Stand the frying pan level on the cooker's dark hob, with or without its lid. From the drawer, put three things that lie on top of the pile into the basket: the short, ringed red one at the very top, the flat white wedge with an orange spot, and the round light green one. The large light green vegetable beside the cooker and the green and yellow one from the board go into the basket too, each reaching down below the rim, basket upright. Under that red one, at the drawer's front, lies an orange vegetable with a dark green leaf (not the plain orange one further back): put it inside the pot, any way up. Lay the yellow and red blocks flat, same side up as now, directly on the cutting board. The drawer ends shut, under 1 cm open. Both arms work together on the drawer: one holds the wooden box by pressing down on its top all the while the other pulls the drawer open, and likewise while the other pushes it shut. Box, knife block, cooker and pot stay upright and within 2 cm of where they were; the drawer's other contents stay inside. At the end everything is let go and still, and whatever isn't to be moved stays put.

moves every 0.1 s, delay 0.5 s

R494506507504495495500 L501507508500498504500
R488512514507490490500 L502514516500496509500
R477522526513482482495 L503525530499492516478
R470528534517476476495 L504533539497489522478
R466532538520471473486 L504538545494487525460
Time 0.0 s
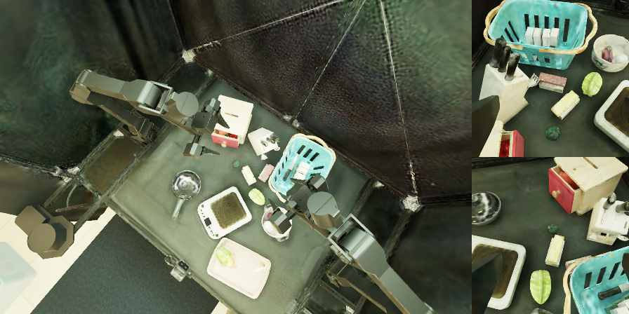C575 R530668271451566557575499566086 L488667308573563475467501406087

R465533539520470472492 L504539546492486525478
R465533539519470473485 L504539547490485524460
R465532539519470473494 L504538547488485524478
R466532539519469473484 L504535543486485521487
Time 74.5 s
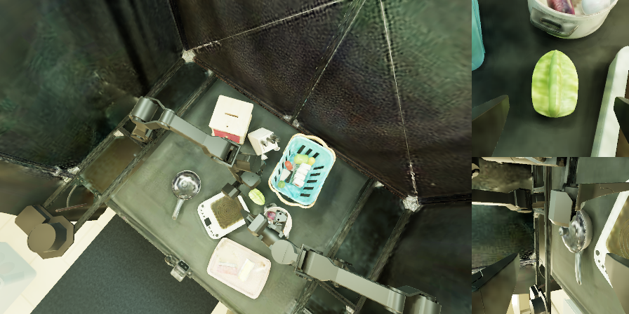C575 R504692254432539562531592477061 L513721276541577452430493429074

L511519489500497500487
L514522487500497500500
L512520488500498500506
L511517489
L510516491
L506508494500499500473
L502503498500500500473
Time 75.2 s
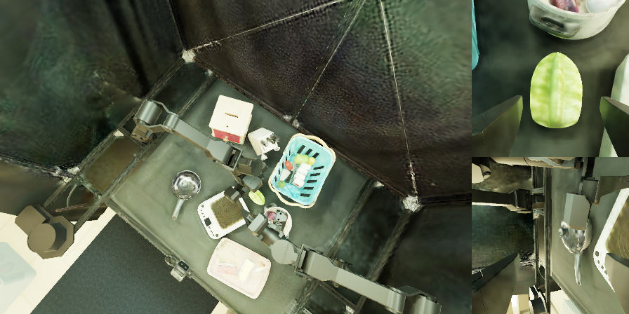C575 R504692254432539562531592477061 L516726273542577453432493427059

L501499500500500500486
L500500500500500500493
L501499500499500500492
L500500500500500500492
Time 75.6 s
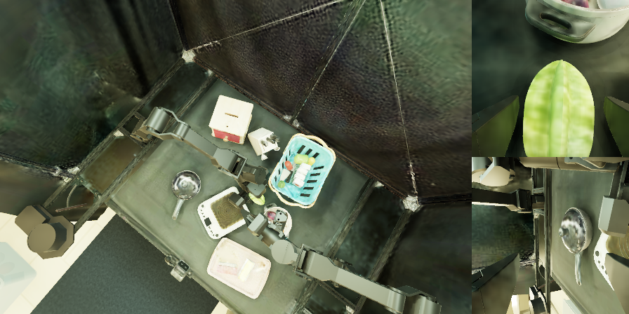C575 R504692254432539562531592477061 L519733269543578453433493426048

L494490506
L488481512
L481469515497498495490
L476462515493496490490
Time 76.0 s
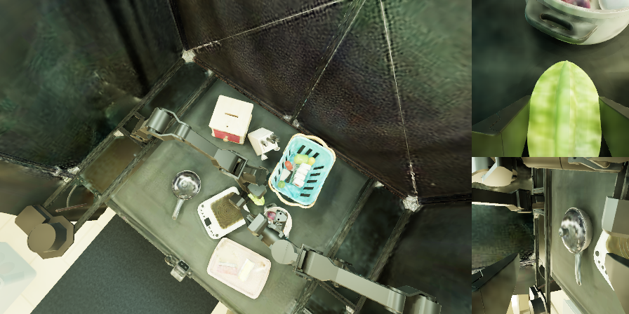C575 R504692254432539562531592477061 L520733269543577454433493426041

L468453502488496482490
L462445490485496477490
L464446473486500477490
L469451465488503479490
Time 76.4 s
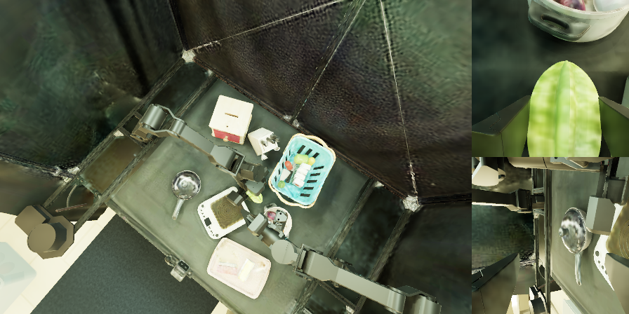C575 R504692254432539562531592477061 L517728272544577453433493426041

L480465470492503486490
L488478480495502491490
L496490492498501496490
L499496497
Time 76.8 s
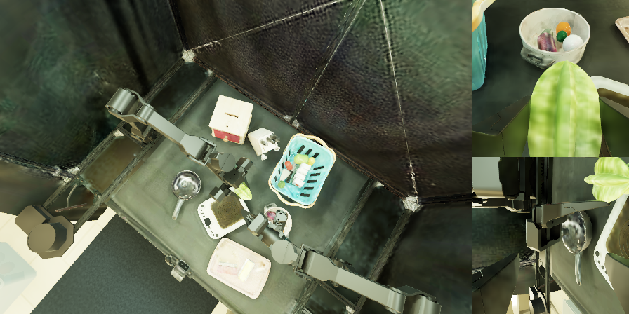C575 R504692254432539562531592477061 L504708271563555445435498424041

hold
hold
hold
hold
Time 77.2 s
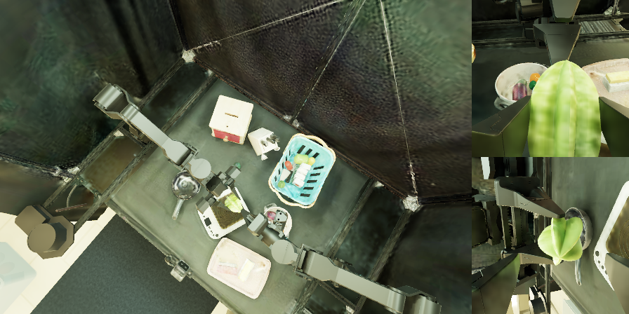C575 R504692254432539562531592477061 L497696260569537438433503426041

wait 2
R491503505
R483506510
R479508514
R480508515
R484507514
R487506512
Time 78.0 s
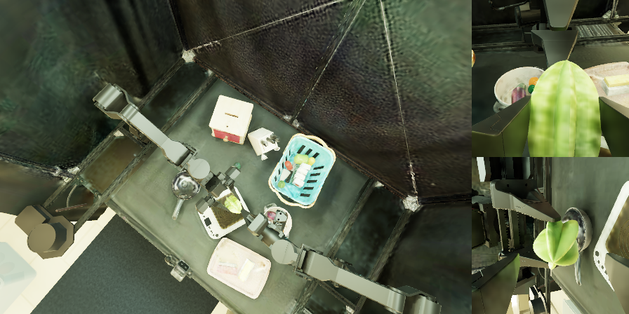C575 R504692254432539562531592477061 L497695260570536438433503426041

R493503507500500500466
R498501503501500500466
R500500500501500500479
R500501500500500500489
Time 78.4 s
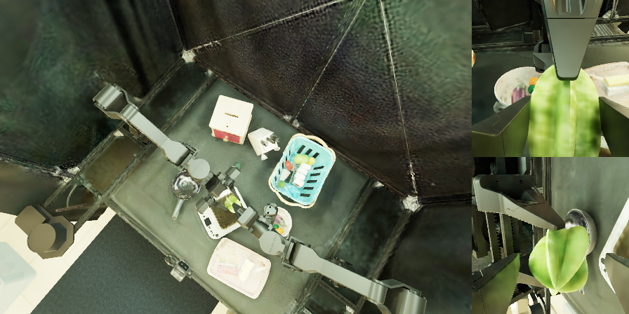C575 R496695259432539562532592477061 L497695260570536438433503426041

R500500500500500500489
R500501499500500500490
R500501499
hold
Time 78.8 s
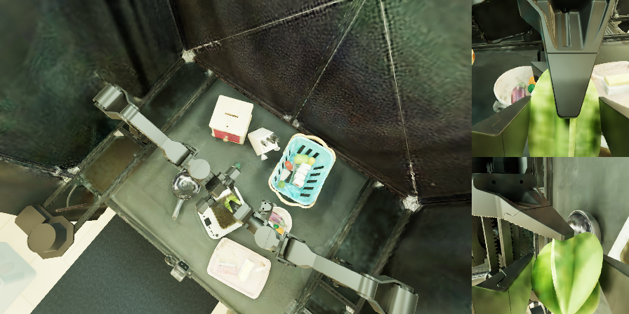C575 R494696262432538562531592477039 L497695260569537438433503426041

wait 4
L500500500500500500528
R501501500 L500500500500500500528
L500499501499499500520
hold
R507495493 L492498507
R516490486500500500490 L483495514
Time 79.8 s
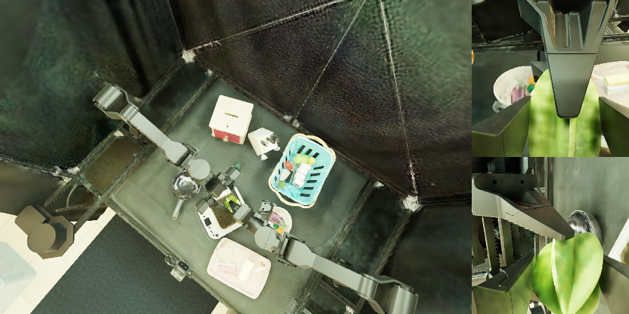C575 R494696262432538563531592478038 L497695259569536438432503426047

R530490493498499487490 L473495518510504503500
R541490503497499474490 L465499517519508506500
R550491518494500468490 L462509511526513509500
R552493528491502468490 L461517503528517510500
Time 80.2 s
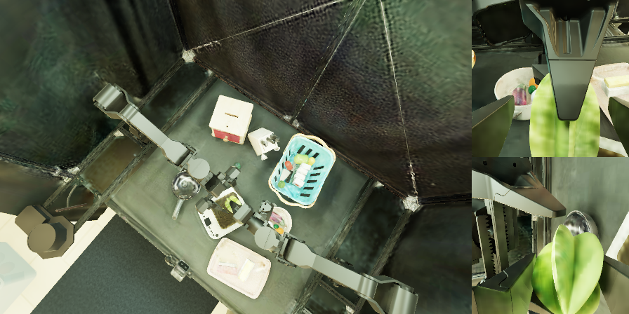C575 R495696261432538562532592478038 L496694260570536438433503426066

R555498537487504470490 L459522499528521510496
R553501538485504472490 L458524498527523509500
R552511537480503476490 L457526497526524509495
R550518533477502478490 L457527496525525510500
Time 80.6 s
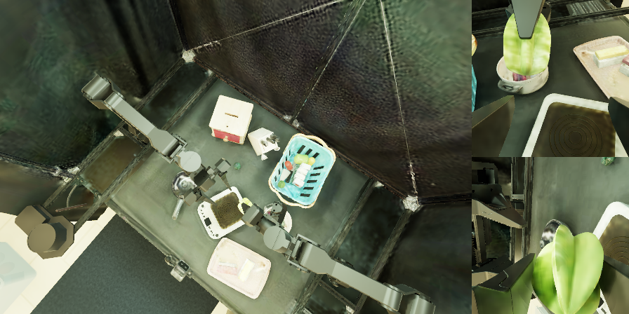C575 R509692262445558560556579474038 L483694267561554441426512434066

R541529522475499483490 L457527496524527510500
R532535512474496487490 L457527496522528510500
R519530504480496493490 L459526496520527510500
R511520501487497496490 L461524496519526510500
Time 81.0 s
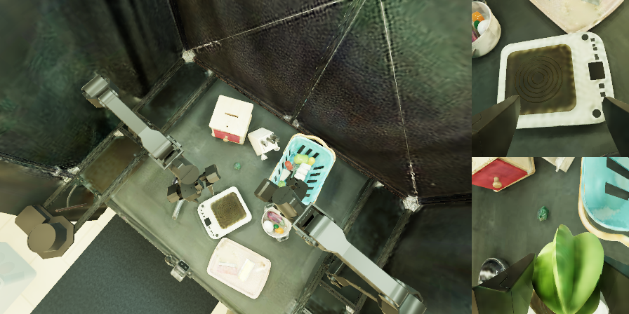C575 R528691275473583549577549460038 L468702266537578450409520463060

R504509500495499498490 L472517497513519507500
R501503500 L483511499508512504500
L493505500503505502500
L498501499
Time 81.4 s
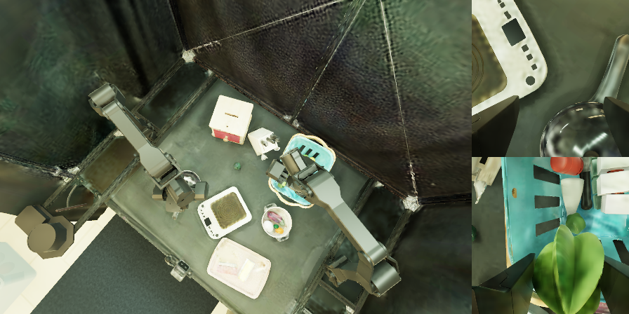C575 R543702283492598517586515451037 L451713265509595470401511505059

hold
hold
hold
hold
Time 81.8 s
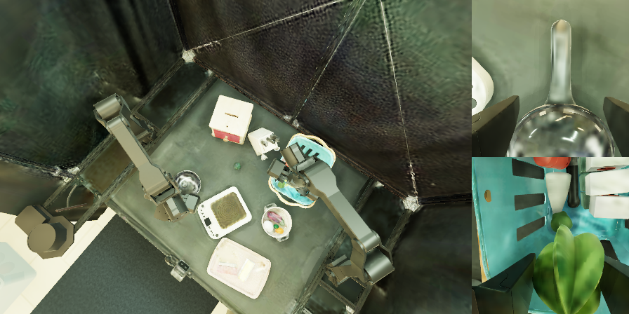C575 R545706283495599509587509452037 L440719264494599485405499530059

R500511500500499501490 L499513498500499500485
R499522500500498501490 L498525496500498500485
R498529501500498501490 L498530496501498500494
R497531502 L499527496501498499508
R498527502 L500524497
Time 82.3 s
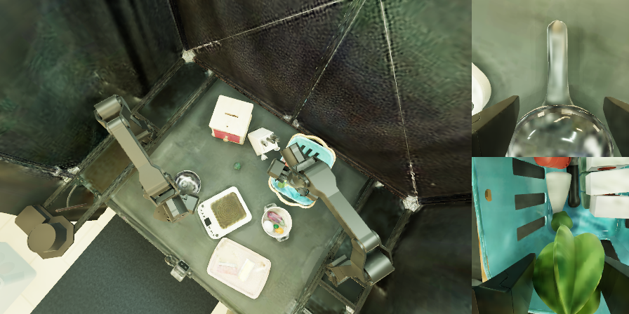C575 R545706283495599509587509452037 L440719264494599485405499530059

R499521501500499500490 L500521497
R499510501500499500516 L499512499500500500463
R499504500500499500516 L499504500500500500463
R500500500500500501511 L500500500500500500477
